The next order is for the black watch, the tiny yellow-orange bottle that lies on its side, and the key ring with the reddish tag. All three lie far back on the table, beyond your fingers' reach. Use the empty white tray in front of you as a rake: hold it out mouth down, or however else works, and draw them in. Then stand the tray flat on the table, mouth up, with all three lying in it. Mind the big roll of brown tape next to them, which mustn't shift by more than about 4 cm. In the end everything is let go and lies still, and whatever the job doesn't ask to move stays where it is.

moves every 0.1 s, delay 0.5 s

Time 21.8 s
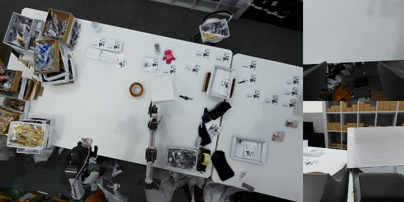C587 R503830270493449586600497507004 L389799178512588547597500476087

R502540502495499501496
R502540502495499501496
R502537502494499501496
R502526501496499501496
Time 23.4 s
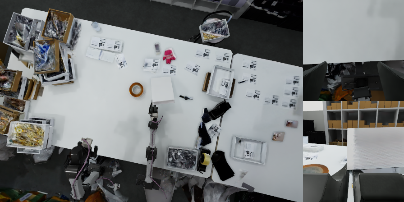C587 R503837270492450586600498508004 L389799178512588547597500476087

R499498499498500500496
R499496498496500501496
R498491496493501501496
R497486495490501501496
R495483488488501501496
R494481481487501500496
R494479473486502500496
R495478467487502499496
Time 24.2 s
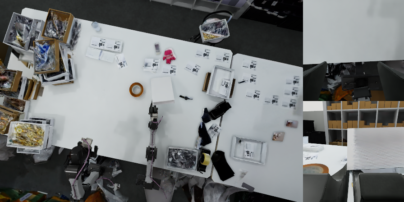C587 R503837269493451587600498507004 L389799178512588547597500476087

R496479462488503499496
R497480460489503498496
R495480459491503498496
R492480458492504498496
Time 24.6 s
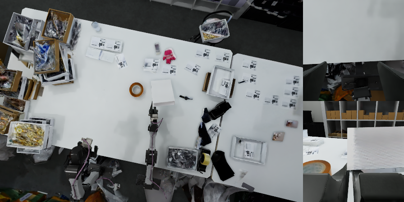C587 R504833264494464593600500506005 L389799178512588547597500476087

R487481457493504498496
R483481457494504498496
R480482457495504498496
R479482457496504499496
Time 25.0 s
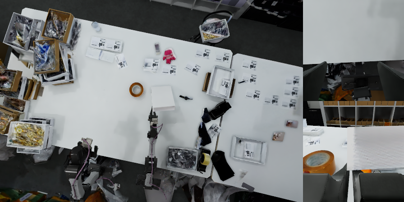C587 R503829252496477597600501504004 L389799178512588547597500476087

R478482457497504499496
R477482456497504499496
R476483456498504500496
R476483456498504500496
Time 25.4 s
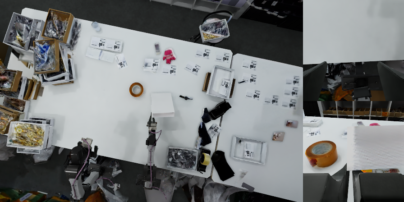C587 R501828239500486599600501500004 L389799178512588547597500476087

R477484456499504500496
R477484456499504500496
R476485456500505500496
R477485456500505500496
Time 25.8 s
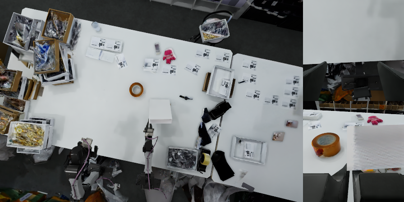C587 R495826227503492600600500497005 L389799178512588547597500476087

R477486456500505501496
R478486456501505501496
R479488456501505501496
R479489456501505501496
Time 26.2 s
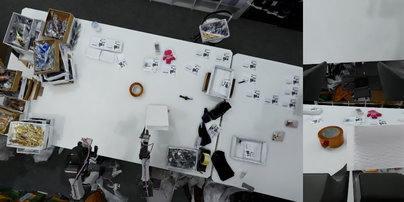C587 R487825213507497600600499493004 L389799178512588547597500476087

R479490456501505502496
R481489459502505502496
R488489468502505502496
R491489472502505503496
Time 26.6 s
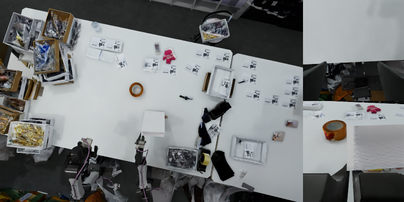C587 R480825203510499599599499490004 L389799178512588547597500476087

R492489474503504503496
R492489474503503503496
R494490477503503503496
R497489482503502503496
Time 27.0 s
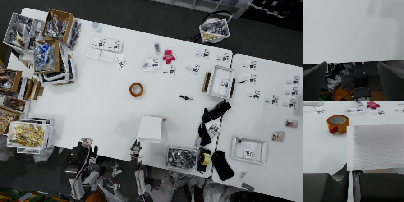C587 R473825192513501599599497487004 L389799178512588547597500476087

R497489483503502503496
R496489483503501503496
R495489482503501503496
R495489482503501503496
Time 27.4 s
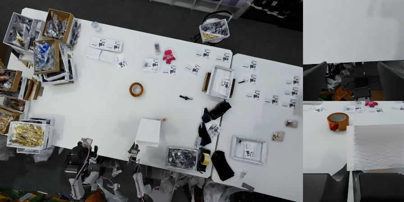C587 R470825187516501599599497484004 L389799178512588547597500476087

R495489482503501503496
R496489484503501503496
R498489486503501503496
R500489488504500503496
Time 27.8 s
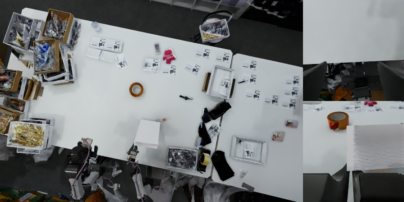C587 R469825185517501599599497483004 L389799178512588547597500476087

R500489489504500503496
R500489490503500503496
R499489490503500503496
R500489492503500503496
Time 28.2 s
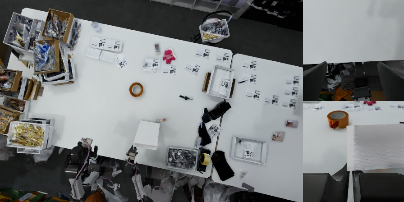C587 R467825183518502598598497482004 L389799178512588547597500476087

R501489496503500503496
R501489499503501503496
R501490500503501502496
R501490500503501502496
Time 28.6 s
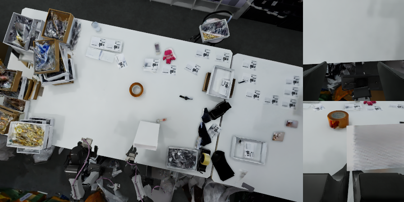C587 R467825182518502598598497482004 L389799178512588547597500476087

R501491501503500501496
R500492501
R500495501
R500496501
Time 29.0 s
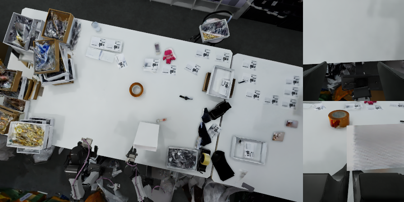C587 R467825180518502598598498482004 L389799178512588547597500476087

R500497501
R500498501
R500498501
hold
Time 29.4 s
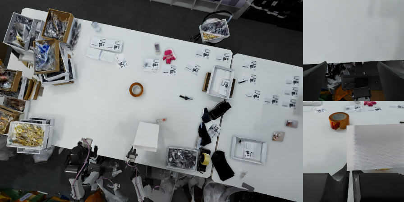C587 R467824180518500598598500482004 L389799178512588547597500476087

hold
R503493512503500499496
R506487523506500498496
R513484530506500497496
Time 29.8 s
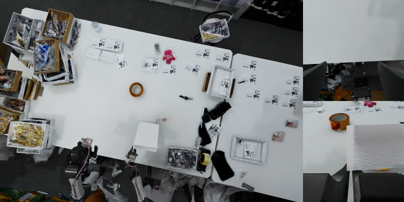C587 R467823180518500598598500482004 L389799178512588547597500476087

R518485532504499496496
R515488525503498496496
R517491525502497497496
R522497526499497498496
R528499528498497498496
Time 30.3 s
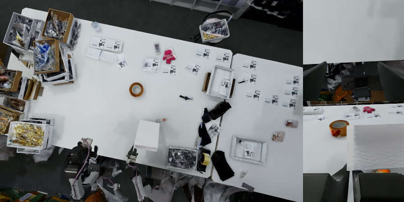C587 R470819185520493598598502480004 L389799178512588547597500476087

R529500528498496499496
R528500528498495500496
R528502528497494500496
R528501528498494501496
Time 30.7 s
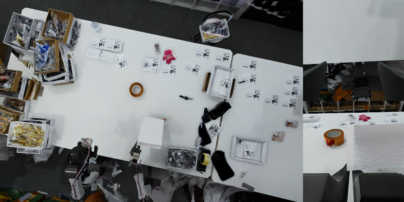C587 R481814192522490597598500478004 L389799178512588547597500476087

R528501528498494502496
R528502527498494502496
R529507526497494502496
R526511524496494503496
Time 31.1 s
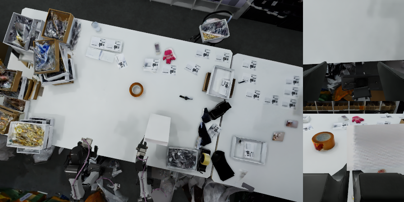C587 R492813199522491597597498477004 L389799178512588547597500476087

R522514521496494503496
R514512517497494503496
R508514513497495503496
R505516511497496503496
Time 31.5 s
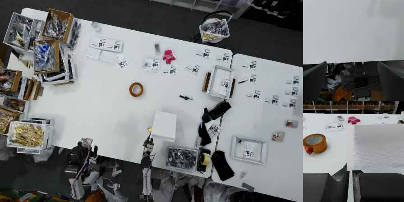C587 R505812205521492597598497478004 L389799178512588547597500476087

R505517510497497503496
R506516509498498503496
R505512508499498503496
R503511507499499503496
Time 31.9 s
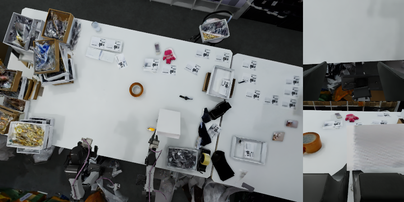C587 R512816209519495598598497481004 L389799178512588547597500476087

R502513506
R502515505
R501517504
R501518503498499502496
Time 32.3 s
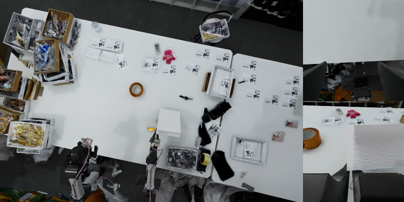C587 R513819210517498599599497483004 L389799178512588547597500476087

R501519502497499503496
R501519501496499503496
R501519501496499503496
R502519501496499503496
